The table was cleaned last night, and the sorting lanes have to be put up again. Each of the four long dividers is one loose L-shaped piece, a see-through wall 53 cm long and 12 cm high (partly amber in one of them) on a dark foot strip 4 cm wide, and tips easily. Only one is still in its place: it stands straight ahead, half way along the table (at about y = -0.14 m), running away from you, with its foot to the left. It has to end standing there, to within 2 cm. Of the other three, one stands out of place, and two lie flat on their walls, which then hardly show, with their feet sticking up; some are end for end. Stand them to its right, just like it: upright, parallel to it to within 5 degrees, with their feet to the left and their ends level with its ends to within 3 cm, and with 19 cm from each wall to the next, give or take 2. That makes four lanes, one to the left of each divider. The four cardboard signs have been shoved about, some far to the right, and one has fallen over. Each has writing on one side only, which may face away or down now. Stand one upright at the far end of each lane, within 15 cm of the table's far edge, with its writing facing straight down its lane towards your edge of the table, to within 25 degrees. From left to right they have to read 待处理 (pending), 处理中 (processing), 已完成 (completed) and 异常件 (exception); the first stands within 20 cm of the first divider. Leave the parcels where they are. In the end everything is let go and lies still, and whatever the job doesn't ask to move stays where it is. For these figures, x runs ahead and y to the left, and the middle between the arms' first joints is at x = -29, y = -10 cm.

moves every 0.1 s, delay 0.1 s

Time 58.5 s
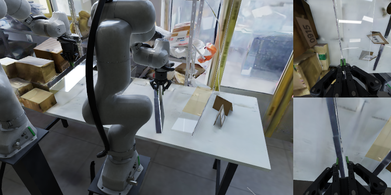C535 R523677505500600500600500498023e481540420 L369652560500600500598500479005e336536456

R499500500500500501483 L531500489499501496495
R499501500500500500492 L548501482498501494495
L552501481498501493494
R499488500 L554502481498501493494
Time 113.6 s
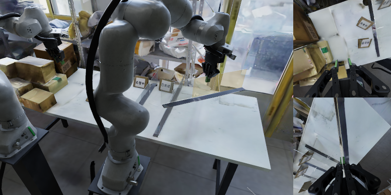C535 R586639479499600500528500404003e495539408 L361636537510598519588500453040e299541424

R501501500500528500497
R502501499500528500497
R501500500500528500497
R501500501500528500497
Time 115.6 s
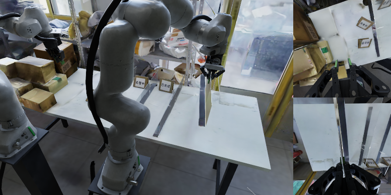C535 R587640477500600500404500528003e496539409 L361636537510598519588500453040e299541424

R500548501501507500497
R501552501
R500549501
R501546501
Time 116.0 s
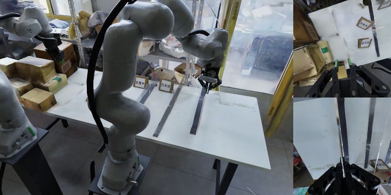C535 R587659477500600500407500537003e499542415 L361636537510598519588500453040e299541424

R500536502
R501529502
R501517501
R500510500
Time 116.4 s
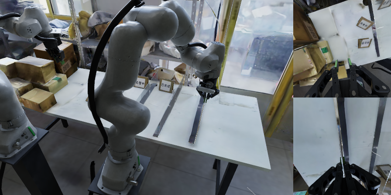C535 R588673477500600500407500537003e503546420 L361636537510598519588500453040e299541424

R499505501
R500505501
R500505501500500500537
R500504501500500500537
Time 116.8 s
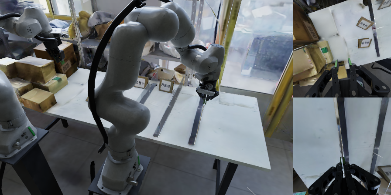C535 R587676477500600500407500536004e504547422 L361636537510598519588500453040e299541424

R500501501500500500535
R500501500500500500525
R500502500500500500516
R499502500500500501507
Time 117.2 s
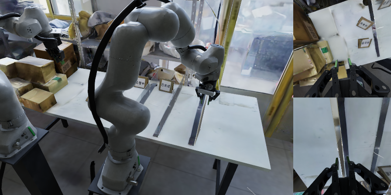C535 R588676478501600500407500536037e504547422 L361636537510598519588500453040e299541424

R499502500
hold
R500502500
R500502500
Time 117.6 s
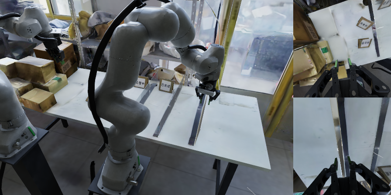C535 R588676478500600500407500536040e504547422 L361636537510598519588500453040e299541424

hold
hold
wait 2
R500485500
R500469500
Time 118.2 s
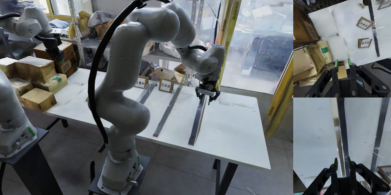C535 R588676478500600500407500536040e504547421 L361636537510598519588500453040e299541424

R493452501500496500518
R487450503499492500518
R465471516499477499516
R448491525499463499506
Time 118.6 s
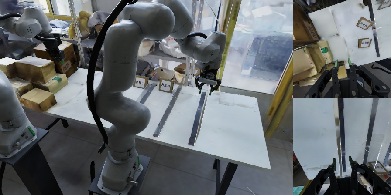C535 R584658480500600500403500525055e498542415 L361636537510598519588500453040e299541424

R436505530500458500500
R440502528501458500500
R443499527501458500500
R440500529500457499500
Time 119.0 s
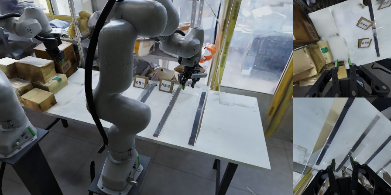C535 R559658492499600500407499464058e491539411 L361636537510598519588500453040e299541424

R439502530500457499500
R440501530500458500500
R441500529500458500500
R441500529500457500500
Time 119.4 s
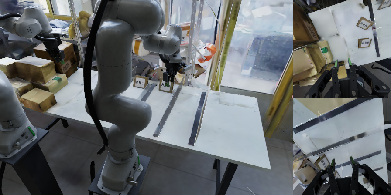C535 R534658505500600500448500415058e485538411 L361636537510598519588500453040e299541424

R441500529500457500500
R442501530500457500500
R441501531500457500500
R441501531500458500500
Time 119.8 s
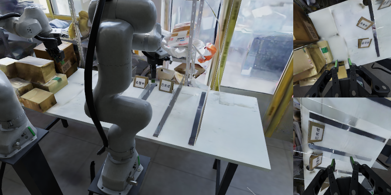C535 R508658518500600500511500401058e481539415 L361636537510598519588500453040e299541424

R442500531500458500500
R442501531500457500500
R442501531500457500500
R442501531499458500500
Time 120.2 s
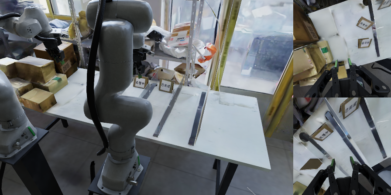C535 R483659531500600500569501428058e478542423 L361636537510598519588500453040e299541424

R442501532499458499500
R442501533500457500500
R442506532500457500500
R443511531500458500500
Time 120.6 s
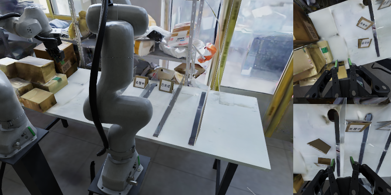C535 R457659544499600500599501484058e475548435 L361636537510598519588500453040e299541424

R447522530500462499500
R451529528500465499500
R466526521500474499500
R475518516500482500500
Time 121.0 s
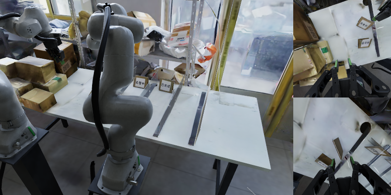C535 R436669555500600500592500538058e471559448 L361636537510598519588500453040e299541424

R491505507500491499500
R497500502
hold
hold
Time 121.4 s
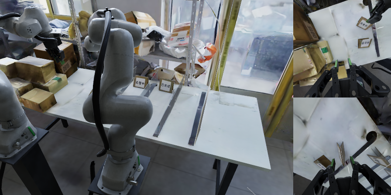C535 R431672559500600500587500549058e469564452 L361636537510598519588500453040e299541424

hold
hold
R500511498500499500500
R499522496500498500500
R498530497500497500500
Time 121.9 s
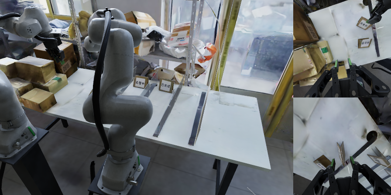C535 R431674558500600499587500549058e469565453 L361636537510598519588500453040e299541424

R498529499
R499523500500499500460
R500520501501500500460
R500511501501500500460
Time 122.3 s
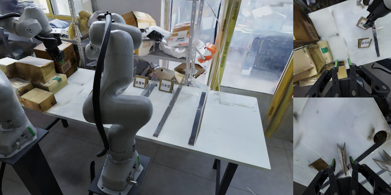C535 R431685557500600499586500551051e469568455 L361636537510598519588500453040e299541424

R499504501501500500460
R500499501500500500464
R500499501500500500474
R500500500500500500484
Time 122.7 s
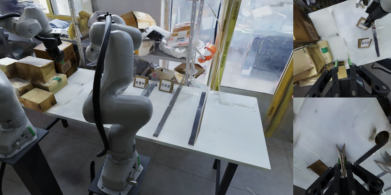C535 R431687557500600500586500551015e469569456 L361636537510598519588500453040e299541424

R500500500500500500487
R500486500500500500487
R500471500500500500487
R499449499
